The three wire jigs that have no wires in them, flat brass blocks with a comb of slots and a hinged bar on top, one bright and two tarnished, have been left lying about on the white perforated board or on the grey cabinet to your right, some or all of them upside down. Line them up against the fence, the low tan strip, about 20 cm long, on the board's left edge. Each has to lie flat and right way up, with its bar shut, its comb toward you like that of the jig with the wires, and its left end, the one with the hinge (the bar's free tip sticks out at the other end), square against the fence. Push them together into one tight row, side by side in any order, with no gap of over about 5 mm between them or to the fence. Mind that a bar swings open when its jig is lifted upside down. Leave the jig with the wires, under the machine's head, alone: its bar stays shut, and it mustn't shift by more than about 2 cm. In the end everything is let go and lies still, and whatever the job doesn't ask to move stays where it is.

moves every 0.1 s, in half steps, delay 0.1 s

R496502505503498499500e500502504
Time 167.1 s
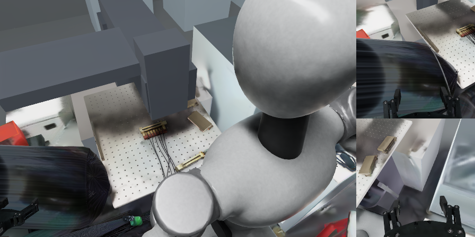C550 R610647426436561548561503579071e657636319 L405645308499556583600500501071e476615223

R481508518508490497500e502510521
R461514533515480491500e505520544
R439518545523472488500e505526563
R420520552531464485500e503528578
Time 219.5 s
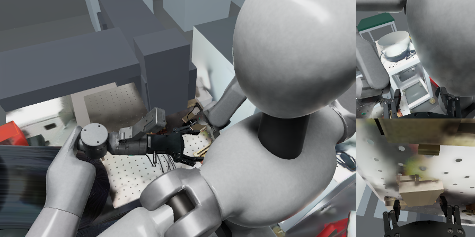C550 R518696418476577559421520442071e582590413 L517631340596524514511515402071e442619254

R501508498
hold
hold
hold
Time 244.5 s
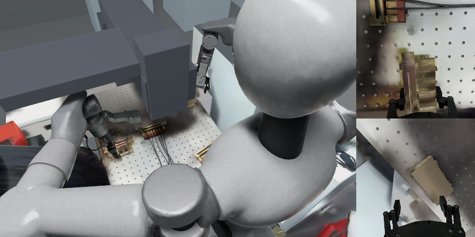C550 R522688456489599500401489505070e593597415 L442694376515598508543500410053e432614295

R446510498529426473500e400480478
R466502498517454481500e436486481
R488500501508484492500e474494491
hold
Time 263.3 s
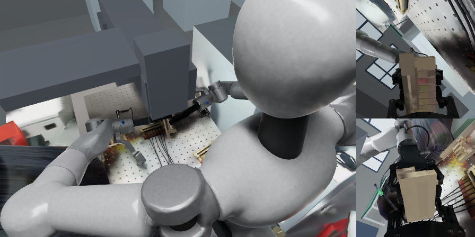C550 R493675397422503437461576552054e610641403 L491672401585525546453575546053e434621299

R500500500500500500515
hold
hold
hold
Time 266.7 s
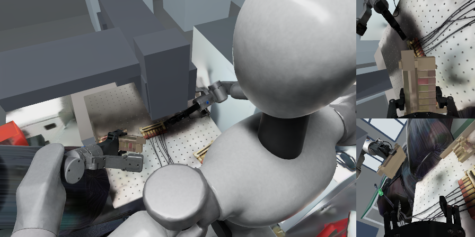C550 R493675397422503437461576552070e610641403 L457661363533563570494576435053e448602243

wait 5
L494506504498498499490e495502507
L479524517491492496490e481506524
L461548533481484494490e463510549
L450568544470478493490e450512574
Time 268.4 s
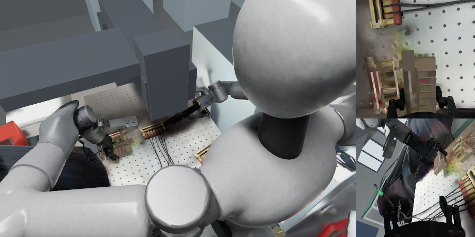C550 R493675397422503437461576552070e610641403 L442694375517597518538511408053e431602290

L501504507482492501490e505492548
L498500504493496501490e503496519
hold
hold
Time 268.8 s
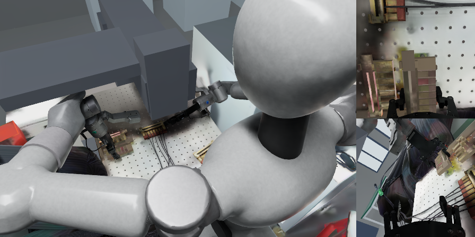C550 R493675397422503437461576552070e610641403 L442695376516598508544500410053e432601299

hold
hold
L499504502
L498508499
L499510497
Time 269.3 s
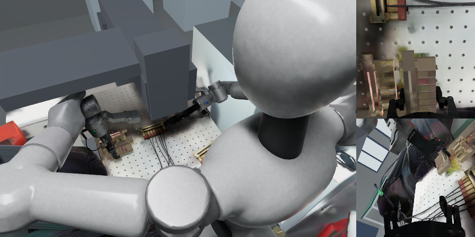C550 R493675397422503437461576552070e610641403 L441695376515599508544500410053e432601299

L499510497
L497512497
L497512497
L499512497
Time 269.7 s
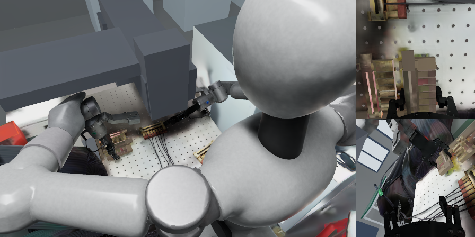C550 R493675397422503437461576552070e610641403 L441696376515599508544500410053e432601299

L497510497
L496510494e501492503
L496510494e501490503
L493506497
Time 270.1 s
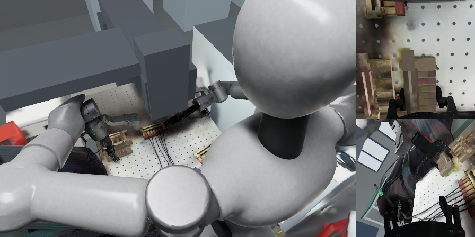C550 R493675397422503437461576552070e610641403 L440698375516598508544500410053e432601300

L496504498
hold
hold
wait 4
L498502499500500500518
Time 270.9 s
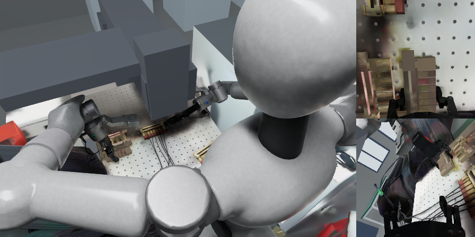C550 R493675397422503437461576552070e610641403 L440699375516598508544500410053e432601300

L498502499500500500518
L500500500500500500515
hold
hold
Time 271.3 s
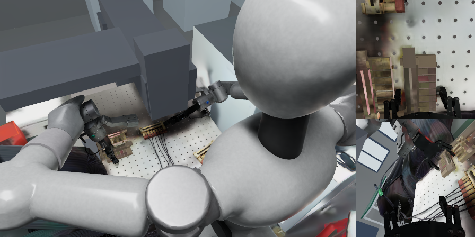C550 R493675397422503437461576552070e610641403 L440699375515599508544500410069e432601300

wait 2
R509500510500502500500 L502498501505500502500
R516500518501504498500 L504496502509500504500
R522500525501506498500 L504494502509498504500
R523500523499506497500 L502492505511498505500
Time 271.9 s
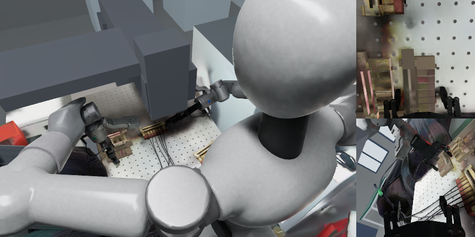C550 R495675399421504438462576553070e611641403 L440699375514598512544505410069e432601297

R521502522499506497500 L503494503511498505500
R521502522501506498500 L503494503509498504500
R520500520 L503494503509498504500
R520500520501506498500 L503492503509498504500
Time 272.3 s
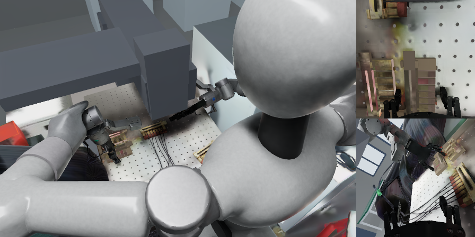C550 R499675404419505441465576554070e615639403 L441698376510598519545512412069e431601293

R521500522501506498500 L503494503509498504500
R523500521501506498500 L502494505509498504500
R523500523 L503494503509498504500
R523500521501504498500 L503496503509498504500
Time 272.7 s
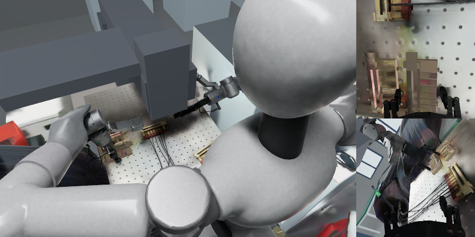C550 R503675408417506444468577556070e619638402 L442697377507596526546520413069e431601289

R523500523502506496500 L503496503507498503500
R521500522502506496500 L501496503507500503500
R522500519501506498500 L500498504
R522498519 L500500504502500501500
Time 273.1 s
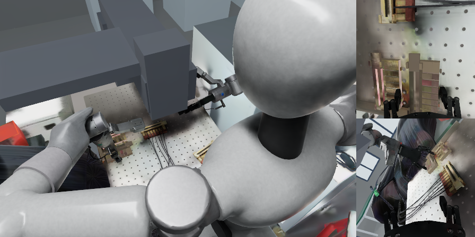C550 R507675412415508447471577558070e622636402 L442696377504595531546526415069e431601287

R524500519501504498500 L499498508504500502500
R523500521502506496500 L498498510
R523498521502506496500 L499498508502498501500
R524498519502506496500 L497498507
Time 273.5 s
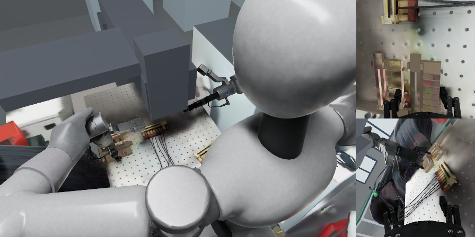C550 R512675416414509450474577559070e626635402 L441696379503594533546528416069e431602287

R522498519 L497498507504500502500
R522498519501504498500 L496500509
R522498519501506498500 L498500510
R524498519502506496500 L495500511
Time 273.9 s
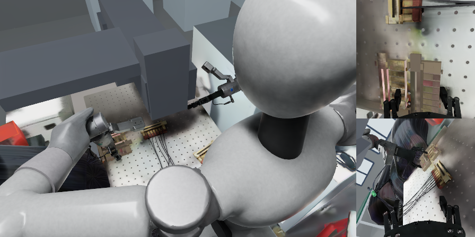C550 R516674419412511453477576560070e629633401 L441696380503594534546529416069e431602287

R525498518 L495498511
R525496518502504496500 L496500509
R526496520503506497500 L498500510
R522496519 L498500510
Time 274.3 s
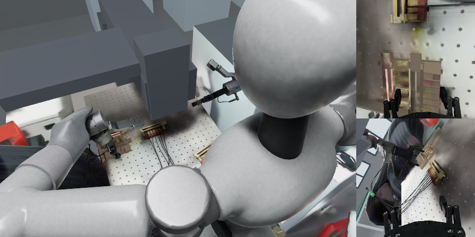C550 R521674423411513456481576562070e632631400 L440696382502594534546529416069e431602289

R523498517501504498500 L495498511
R525496518502506496500 L495500511
R527494518502506496500 L495500511
R526496516502504496500 L498500510
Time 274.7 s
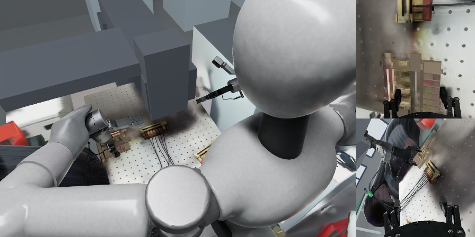C550 R526673426410515459484576563070e636628399 L439696384502594534546529416069e431602290

R526496516502504496500 L497498512
R525494518503504497500 L497498512
R523494517503504499500 L495498511
R524494515501504498500 L496500509
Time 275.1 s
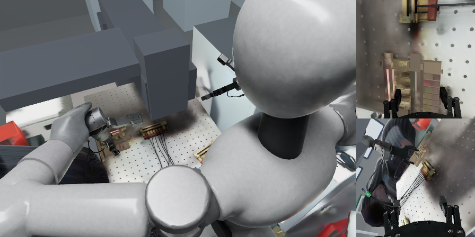C550 R531672429409518462488575565070e639626398 L438696385502594534546529416069e431602292

R524494515502504496500 L496500509
R526492516503504497500 L497500512
R526492516503504497500 L497500512
R526492516503504497500 L495498511
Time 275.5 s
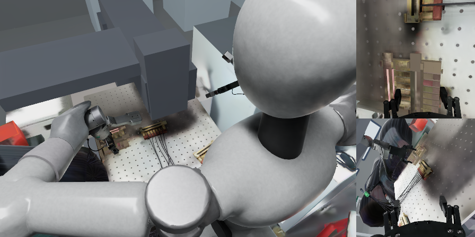C550 R535671432409520465491574566070e641624397 L437696387502594534546529416069e431602294

R526490516502504496500 L495498511
R524490515502504496500 L495498511
R522490514503504497500 L498500510
R525490513503504497500 L498500510
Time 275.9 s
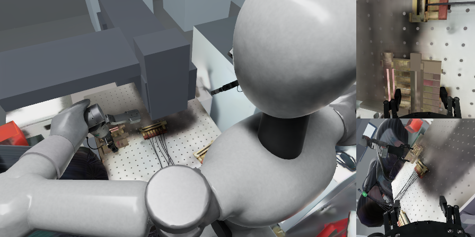C550 R540670435408523468495574568070e644621396 L436696389502594534546529416069e431602295

R527488514503504497500 L498500510
R526488516503504497500 L495500511
R524488515503504497500 L495500511
R523490512503504497500 L496498509
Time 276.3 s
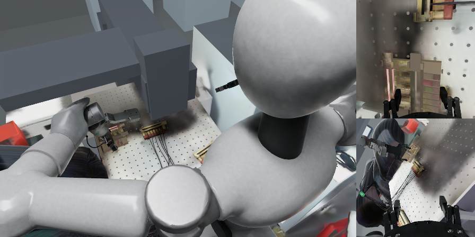C550 R545668437408526471498572569070e647618395 L435696391502594534546529416069e432602297

R519492511502504496500 L498498510
R516494509 L499498508
R508494506 L497500512
R503496503 L494500515
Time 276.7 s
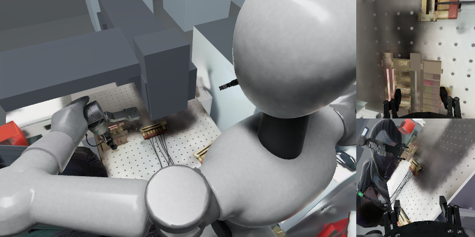C550 R549667439408528473501572570070e649616393 L435696392502594534546529416069e432602298

L493500516
L494498515
L497498512
L500496504
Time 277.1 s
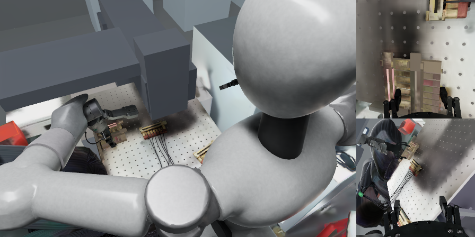C550 R549667439408528473501572570070e649616393 L433696395502594534546529416070e432603301

L505494498
L504490495
L502488496
L501490498
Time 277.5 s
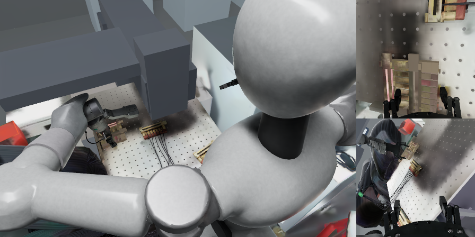C550 R549667439408528473501571570070e649616393 L434695394503594534546529416070e432602300

L501492498
L501492498
L501492498
L501492498
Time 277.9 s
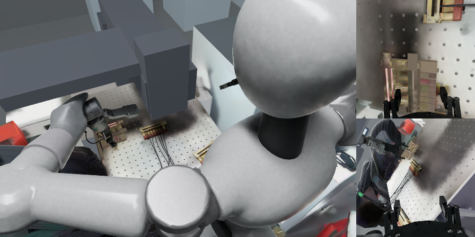C550 R549667439408528473501571570070e649616393 L435694393503594534546529416070e432602299

L501492498
L501492498
L501492498
L501492498
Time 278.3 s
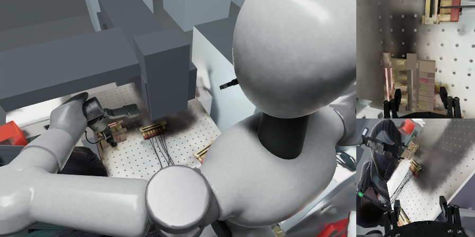C550 R549667439408528473501571570070e649616393 L435693393503594534546529416070e432601298

L501492498
L501492498
L500492500
L499494502
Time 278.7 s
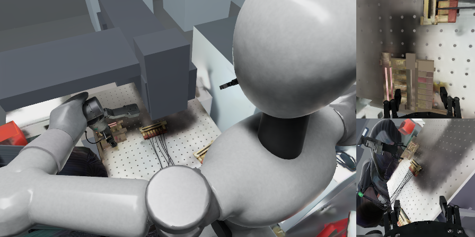C550 R549667439408528473501571570070e649616393 L436692392503594534546529416070e432601297

L497496501
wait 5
L504498491502506501500e499502487
L516494468509520504500e496506450
L537488440517536505500e498510405
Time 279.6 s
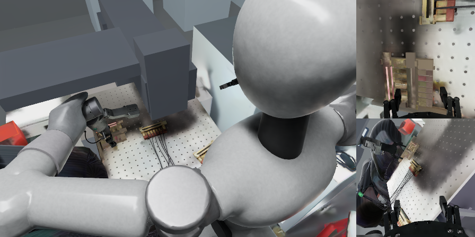C550 R549667439408528473501571570070e649616393 L436691391503593536542532415070e432601294

L555480419522546505500e506512378
L567470416522548505500e516510374
L565468426519540506500e524508390
L548478451513526506500e521504428
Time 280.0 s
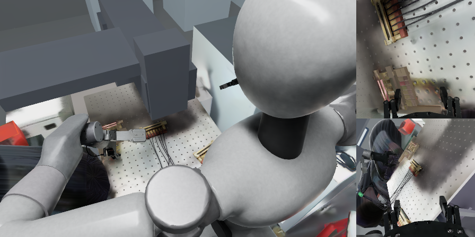C550 R549667439408528473501571570070e649616393 L446686376511587548510547412070e433603273

L522492479505510502500e508502471
L506498496
hold
hold
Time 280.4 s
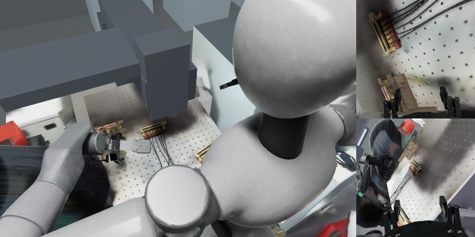C550 R549667439408528473501571570070e649616393 L450684372513585550503550414070e435603265

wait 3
L512502503500500496500e498502504
L543500512501500487500e497504512
L581498525504498476500e492506523
L617496532507498464500e491512531
L641494532506496457500e489520539
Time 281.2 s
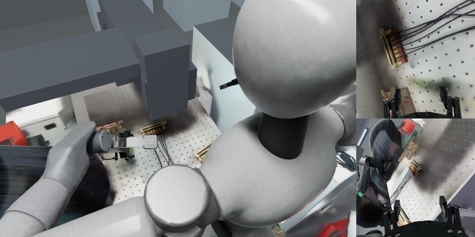C550 R549667439408528473501571570070e649616393 L462683376524581553511552415070e434605268

L658490528500494450500e491526546
L667484523496492444500e492534549
L664480515493488442500e496542549
L658480504487486444500e500546546
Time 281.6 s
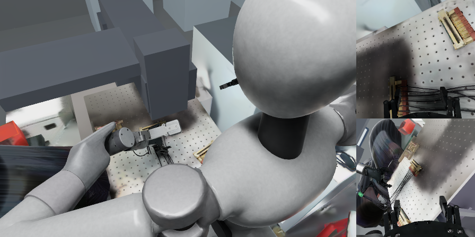C550 R549667439408528473501571570070e649616393 L494679382549566556536543417070e433610277

L646478496483486449500e503548543
L629478489480486452500e505550537
L609480485479488458500e509548530
L589486482480492467500e509542524
